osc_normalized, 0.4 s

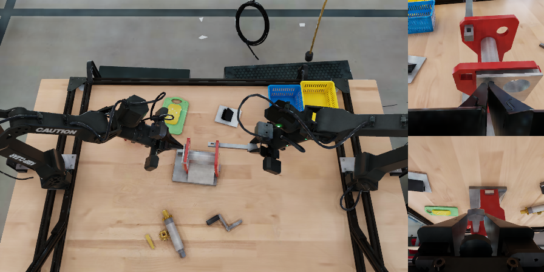R 68 -131 136, 6 61 -79, -100 9 0, 24. L 71 84 129, -9 -84 -53, -99 12 -1, 0. Camera -297 2 1028, 41 1 -91, 1 -100 -1

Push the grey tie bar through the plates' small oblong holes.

[0.007, 0.030, -0.004, 0.000, 0.000, 0.000, 1.00, 0.000, 0.000, 0.000, 0.000, 0.000, 0.000, 1.00]
